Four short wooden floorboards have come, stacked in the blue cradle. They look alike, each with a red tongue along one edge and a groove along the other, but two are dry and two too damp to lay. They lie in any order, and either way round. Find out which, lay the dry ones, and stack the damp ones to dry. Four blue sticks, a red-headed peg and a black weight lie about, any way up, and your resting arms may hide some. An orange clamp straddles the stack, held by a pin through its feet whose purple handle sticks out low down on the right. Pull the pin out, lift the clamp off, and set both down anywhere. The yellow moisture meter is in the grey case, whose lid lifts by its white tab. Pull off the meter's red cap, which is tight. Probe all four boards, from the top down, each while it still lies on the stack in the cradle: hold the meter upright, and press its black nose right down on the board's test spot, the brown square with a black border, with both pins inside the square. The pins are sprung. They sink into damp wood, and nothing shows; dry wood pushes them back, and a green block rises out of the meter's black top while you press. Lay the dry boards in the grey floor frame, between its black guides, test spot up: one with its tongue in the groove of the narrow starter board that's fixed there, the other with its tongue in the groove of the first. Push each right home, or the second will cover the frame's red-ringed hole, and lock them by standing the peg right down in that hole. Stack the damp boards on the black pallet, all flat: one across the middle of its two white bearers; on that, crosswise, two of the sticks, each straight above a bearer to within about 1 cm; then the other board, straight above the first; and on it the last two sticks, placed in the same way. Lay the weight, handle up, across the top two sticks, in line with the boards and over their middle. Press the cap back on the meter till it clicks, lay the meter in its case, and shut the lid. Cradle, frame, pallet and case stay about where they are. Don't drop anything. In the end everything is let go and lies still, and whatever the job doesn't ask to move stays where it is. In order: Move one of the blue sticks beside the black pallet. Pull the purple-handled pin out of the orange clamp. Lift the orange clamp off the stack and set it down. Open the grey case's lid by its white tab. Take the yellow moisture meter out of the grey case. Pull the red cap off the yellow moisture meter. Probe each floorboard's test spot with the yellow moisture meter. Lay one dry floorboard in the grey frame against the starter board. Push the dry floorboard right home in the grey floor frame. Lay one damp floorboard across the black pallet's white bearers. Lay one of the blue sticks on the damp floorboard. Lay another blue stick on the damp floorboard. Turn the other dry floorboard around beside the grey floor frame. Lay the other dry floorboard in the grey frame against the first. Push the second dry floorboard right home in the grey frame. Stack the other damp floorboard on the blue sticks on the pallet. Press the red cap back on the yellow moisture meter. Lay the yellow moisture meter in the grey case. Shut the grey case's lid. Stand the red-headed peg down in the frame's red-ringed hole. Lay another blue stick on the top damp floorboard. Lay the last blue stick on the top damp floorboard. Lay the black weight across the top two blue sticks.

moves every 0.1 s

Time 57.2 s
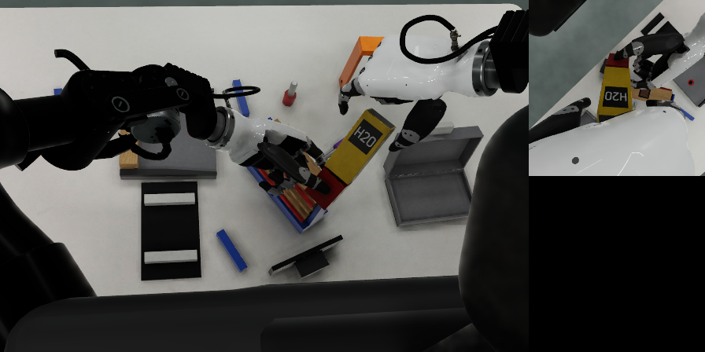C565 R553639329483594471422505562066e639577300 L545660318586496449540567563028e449602298

R504498502494502510500 L502502504509499496490
R504499501494502509500 L501502504509499497490
R504500502494503509500 L501502504509500497490
R503501502494502509500 L502502505509500496490
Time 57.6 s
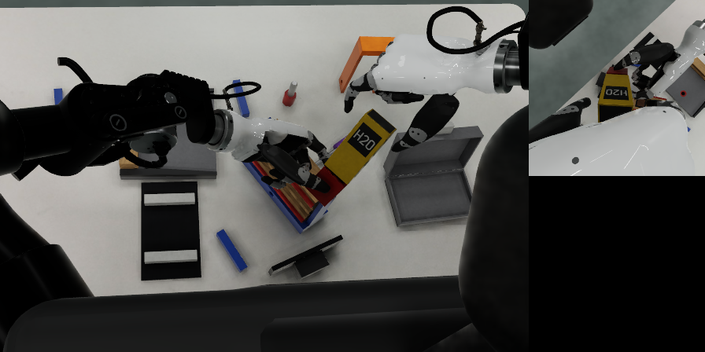C565 R553639329469588464423499563066e645581298 L546661320586499449543555571028e447604297

R503502502495501509500 L502502505510500496490
R503503501495501509500 L501502505510499497490
R503504500494501509500 L502501504509499497490
R502505500494501509500 L502501504509500496490
